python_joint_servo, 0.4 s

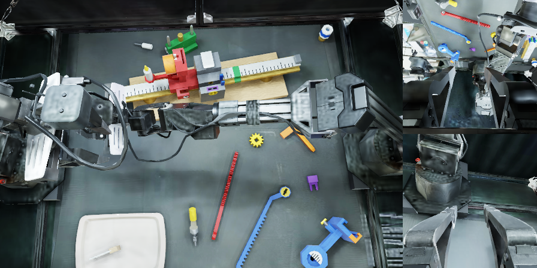R joints -5 43 -29 -39 4 27, 62 279 189, 9 94 -31, 98 -3 20, 34. L joints -9 -31 11 1 71 -9, -40 168 374, -9 -61 -79, 100 -4 -8, 38. Camera -171 13 885, 27 -1 -96, -3 -100 0
right.servo_j([-0.089, 0.744, -0.508, -0.682, 0.063, 0.471])
right.gripper.move(0.034)
left.servo_j([-0.149, -0.549, 0.195, 0.016, 1.242, -0.159])
left.gripper.move(0.038)

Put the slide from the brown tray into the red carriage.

right.servo_j([-0.003, 0.751, -0.487, -0.566, 0.130, 0.383])
left.servo_j([-0.152, -0.537, 0.174, 0.002, 1.230, -0.150])
left.gripper.move(0.039)
